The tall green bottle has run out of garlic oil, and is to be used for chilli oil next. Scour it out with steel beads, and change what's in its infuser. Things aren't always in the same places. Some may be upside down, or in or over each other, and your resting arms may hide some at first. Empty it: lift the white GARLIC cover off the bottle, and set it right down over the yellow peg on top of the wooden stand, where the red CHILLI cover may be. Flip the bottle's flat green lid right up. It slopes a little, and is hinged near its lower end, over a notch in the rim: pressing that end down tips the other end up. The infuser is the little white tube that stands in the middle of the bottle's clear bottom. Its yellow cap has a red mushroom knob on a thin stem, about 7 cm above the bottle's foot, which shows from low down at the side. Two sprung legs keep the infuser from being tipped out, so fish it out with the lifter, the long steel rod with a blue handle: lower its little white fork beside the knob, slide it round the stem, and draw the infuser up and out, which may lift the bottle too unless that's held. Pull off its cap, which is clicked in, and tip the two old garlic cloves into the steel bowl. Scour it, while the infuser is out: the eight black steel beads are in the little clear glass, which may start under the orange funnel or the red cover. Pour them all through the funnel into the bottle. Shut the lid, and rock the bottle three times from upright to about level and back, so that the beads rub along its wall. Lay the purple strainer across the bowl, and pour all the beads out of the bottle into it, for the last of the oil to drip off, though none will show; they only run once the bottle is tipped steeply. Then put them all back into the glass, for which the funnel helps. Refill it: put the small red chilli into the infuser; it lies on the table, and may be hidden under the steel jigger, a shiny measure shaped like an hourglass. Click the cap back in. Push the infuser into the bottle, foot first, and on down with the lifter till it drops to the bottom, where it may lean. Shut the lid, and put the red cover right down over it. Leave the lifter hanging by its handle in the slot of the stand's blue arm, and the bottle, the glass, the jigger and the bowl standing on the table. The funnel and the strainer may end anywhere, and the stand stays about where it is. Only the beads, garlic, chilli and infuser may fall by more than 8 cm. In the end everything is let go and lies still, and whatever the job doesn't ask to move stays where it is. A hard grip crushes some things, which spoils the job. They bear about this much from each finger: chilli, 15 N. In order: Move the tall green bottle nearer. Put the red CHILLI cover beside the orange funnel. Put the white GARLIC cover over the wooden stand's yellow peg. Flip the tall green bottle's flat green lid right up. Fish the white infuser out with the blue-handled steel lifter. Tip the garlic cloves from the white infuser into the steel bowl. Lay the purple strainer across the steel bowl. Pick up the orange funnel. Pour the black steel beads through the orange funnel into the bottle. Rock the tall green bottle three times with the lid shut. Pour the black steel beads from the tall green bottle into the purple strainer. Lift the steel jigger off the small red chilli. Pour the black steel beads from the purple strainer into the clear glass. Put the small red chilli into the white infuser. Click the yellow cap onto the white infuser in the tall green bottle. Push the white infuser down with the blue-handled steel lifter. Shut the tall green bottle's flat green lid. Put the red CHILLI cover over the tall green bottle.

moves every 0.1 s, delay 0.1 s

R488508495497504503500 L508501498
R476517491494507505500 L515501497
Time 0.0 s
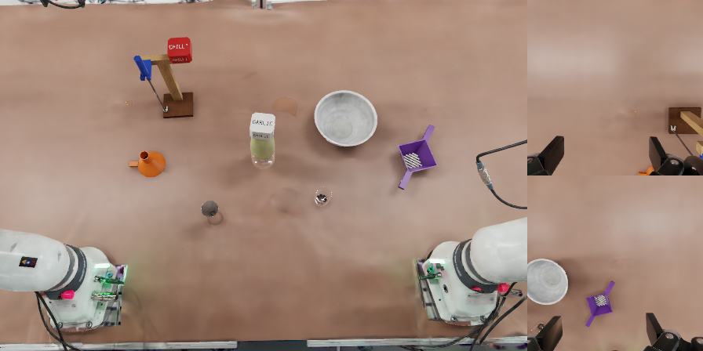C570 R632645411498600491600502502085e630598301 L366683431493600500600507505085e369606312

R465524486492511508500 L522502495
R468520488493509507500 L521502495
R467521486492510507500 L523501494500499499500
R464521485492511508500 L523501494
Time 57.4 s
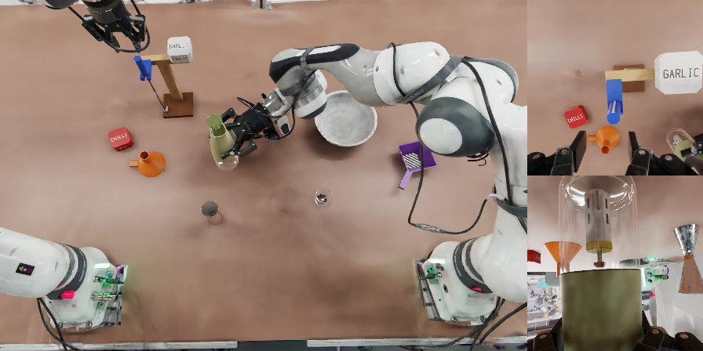C570 R459734354417522449552500415068e585639334 L411685399497600499600503503045e372597289

L506519507500495497500
L505518506500495497500
L505518506501495497500
L504519506501495497500
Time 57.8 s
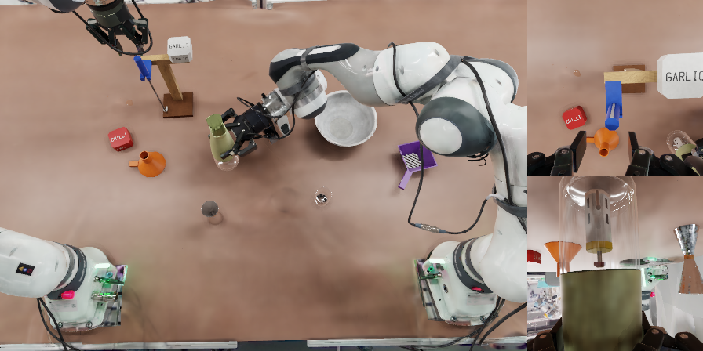C570 R459734354417522449552500415068e585639334 L411688400497600499600503504045e373597290

L504518506501495497500
L504515505501495497500
L504512505501495497500
L504510505501496497500
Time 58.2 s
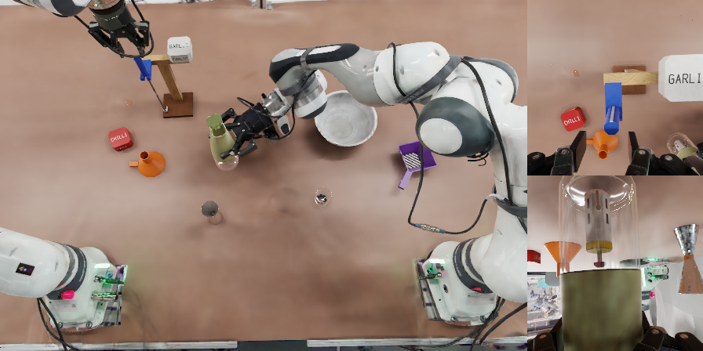C570 R459734354417522449552500415068e585639334 L411690400497600499600503505045e373597291

L504509505501496497500
L504509505500496497500
L504509504500496497500
L504507503500498498500
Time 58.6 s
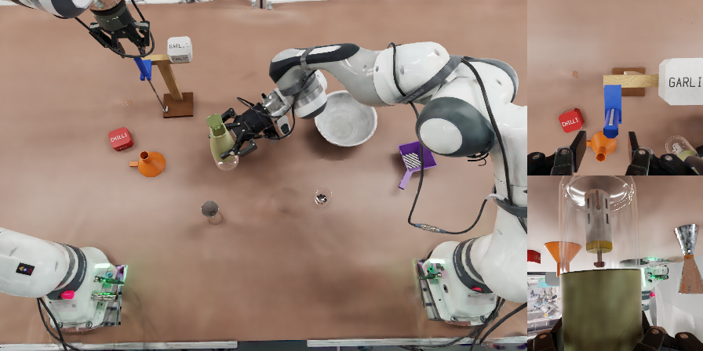C570 R459734354417522449552500415068e585639334 L411691401499600500600501508045e373597291

L503504502
L502501500
L501498499
L501498499
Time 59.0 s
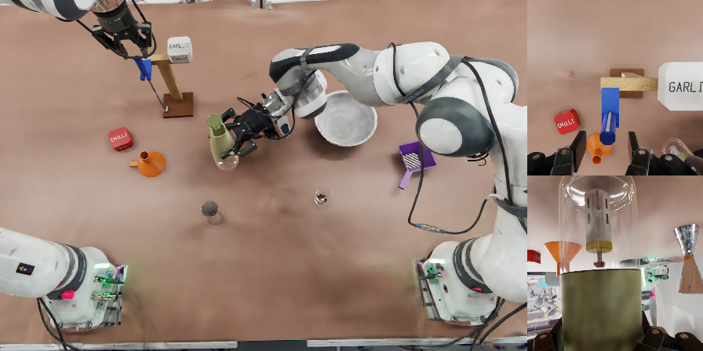C570 R459734354417522449552500415068e585639334 L412693401500600500600500509045e373597292

L500498499
L500498499
L500498499
L500498499
L500498499
L500498499
L500498499
L500506499
L500513499
L500519499
L500518499
L500518499
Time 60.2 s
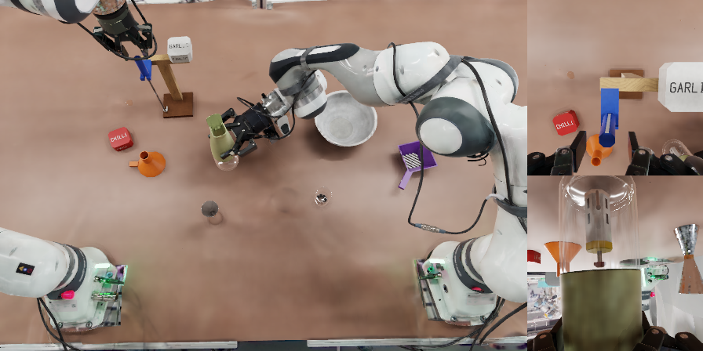C570 R459734354417522449552500415068e585639334 L412695401500600500600500509045e373597292

L500517500
L500517501
L500517501
L501516502
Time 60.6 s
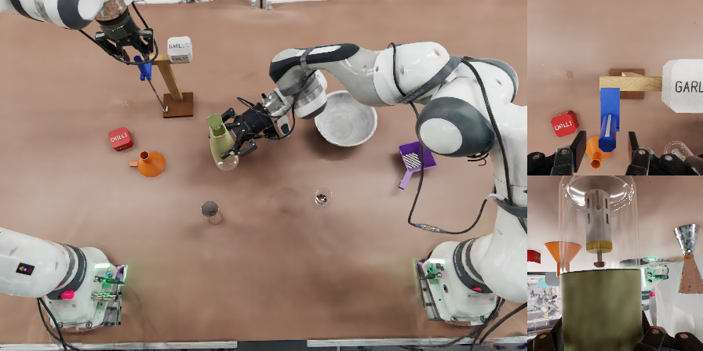C570 R459734354417522449552500415068e585639334 L411698401500600500600500509045e373597292

L501516502
L501516502
L501514502
L500511502
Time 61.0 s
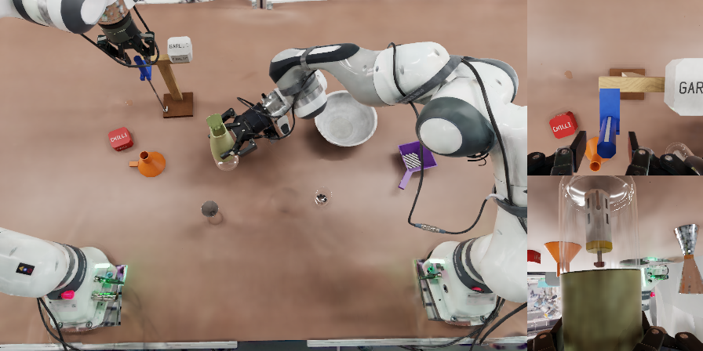C570 R459734354417522449552500415068e585639334 L412701401500600500600500509045e373598293

L500509502
L500507502
L500507502
L500507502
L500507502
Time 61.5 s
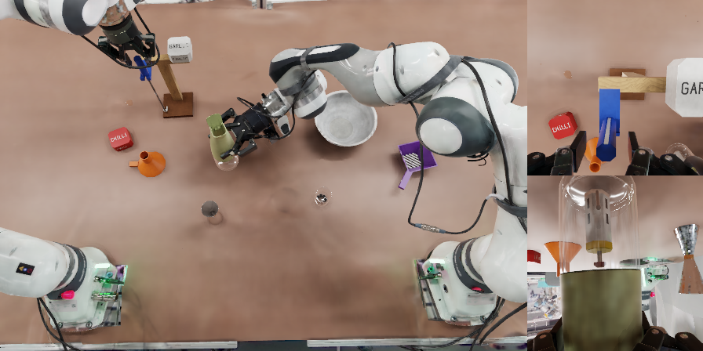C570 R459734354417522449552500415068e585639334 L412701401500600500600500509045e374598293

L500505502
L500503501
hold
hold
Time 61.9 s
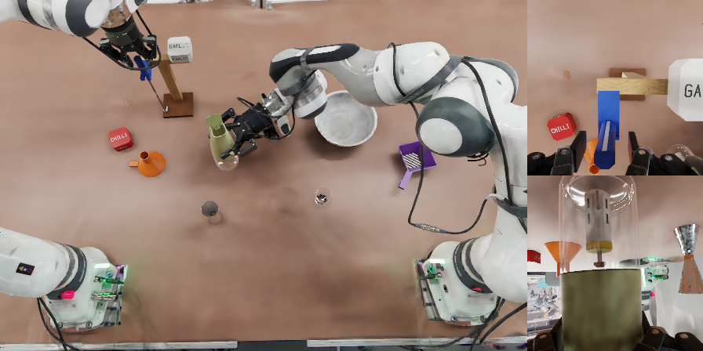C570 R459734354417522449552500415068e585639334 L412703401500600500600500509045e374598294

L500498501
L500498501
L500498501
L500498501
L500498501
L500498501
L500498501
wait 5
L499500499499500500460
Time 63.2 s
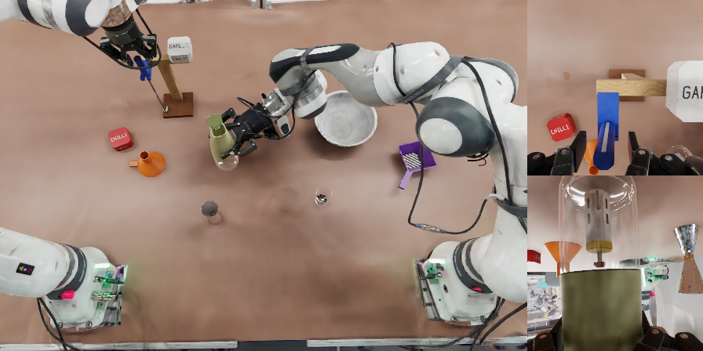C570 R459734354417522449552500415068e585639334 L412703401500600500600500509045e374598294

L499500499499500500460
L499500499499500500460
L499500499499500500471
L499500499499500500482
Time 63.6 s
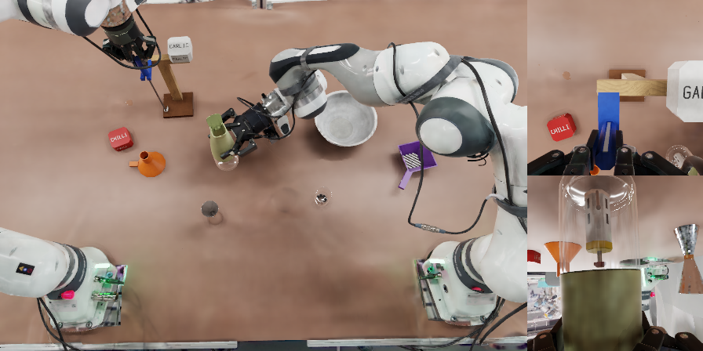C570 R459734354417522449552500415068e585639334 L412703401500600500600500509018e374598294

L500500499500500500482
L500500500500500500482
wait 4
L500494500
L500488500
L500488500
L500490500
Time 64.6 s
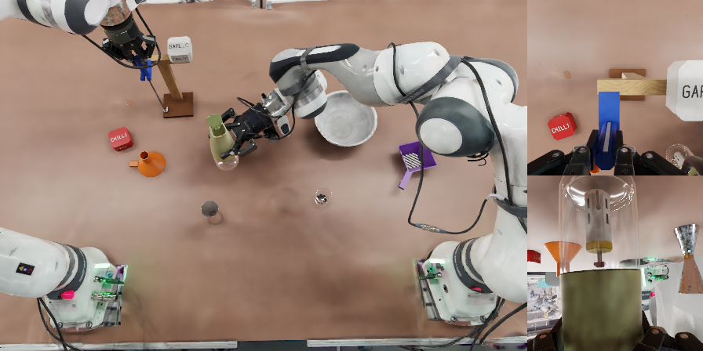C570 R459734354417522449552500415068e585639334 L412701401500600499600500509018e374598294

L500494493
L500496487
L500497481
L501498476
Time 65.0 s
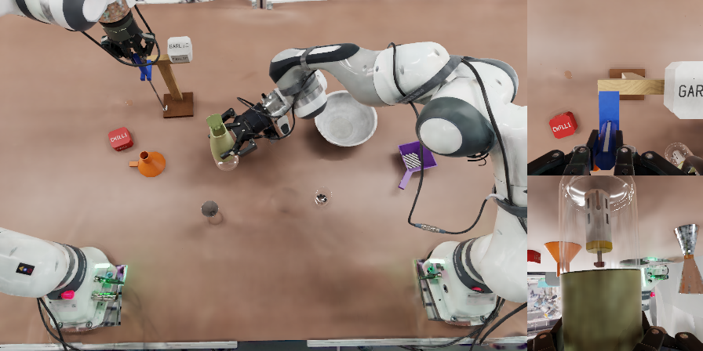C570 R459734354417522449552500415068e585639334 L412700401500600499600500508018e374598293

L501499472
L501499471
L502487455501500500490
L504475441501501499490
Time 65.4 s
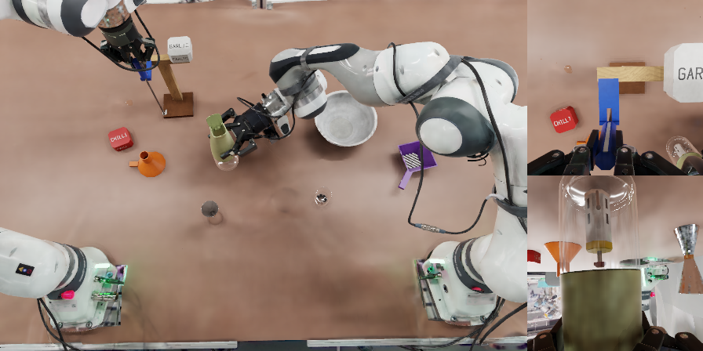C570 R459734354417522449552500415068e585639334 L412699395499600499600501507018e372597288

L507455444500509500490
L508440454500515500490
L513432468499522499490
L517431479499525499490
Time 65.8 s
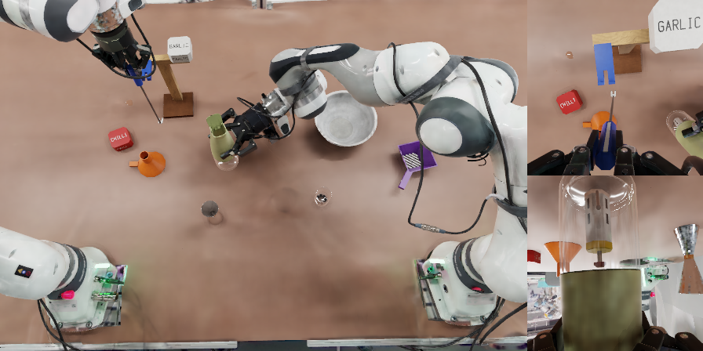C570 R459734354417522449552500415068e585639334 L414684382497600498600503494018e370595277

L526434485498527499490
L534438487497527500490
L542442486497528500490
L547444485497528501490
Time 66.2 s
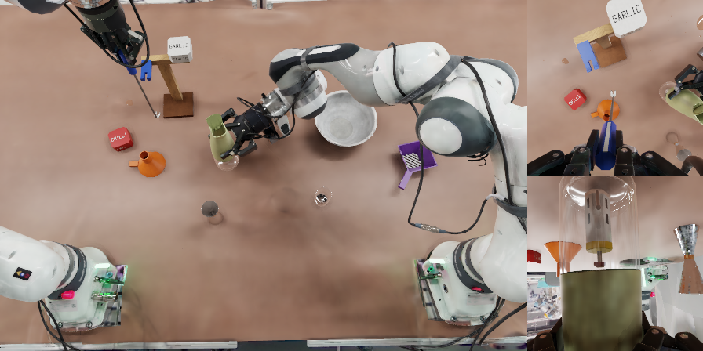C570 R459734354417522449552500415068e585639334 L421663376496600497594502466018e369594273

L553449486497528501490
L556453487496528501490
L560458487496528502490
L562462487496528502490
